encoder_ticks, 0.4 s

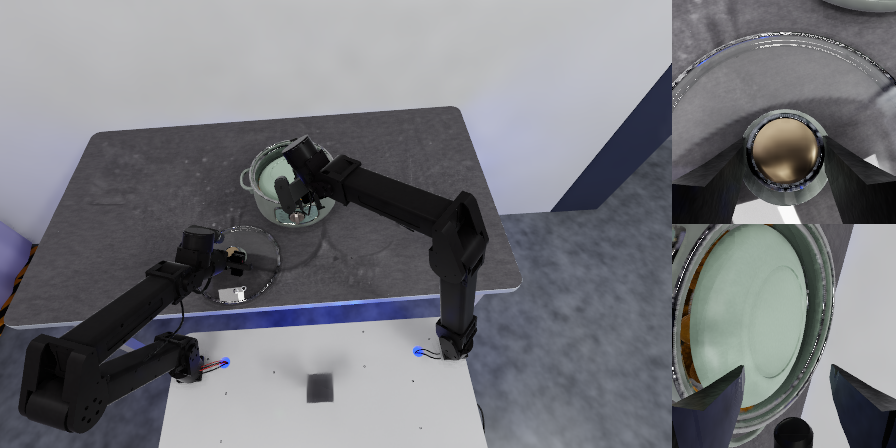R joints 45 105 91 -27 18 -75, 398 22 208, 72 29 -63, 58 25 77, 54. L joints -18 60 25 -14 0 0, 264 221 55, 62 -20 -76, -31 -95 0, 49. Camera -199 -40 860, 55 -2 -83, -7 -100 -3
2565,3245,3080,1736,2250,1192,54,1842,2732,2330,1887,2053,2048,49

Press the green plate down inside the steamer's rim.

2540,3402,3296,1605,2211,1190,55,1841,2735,2334,1873,2051,2049,7
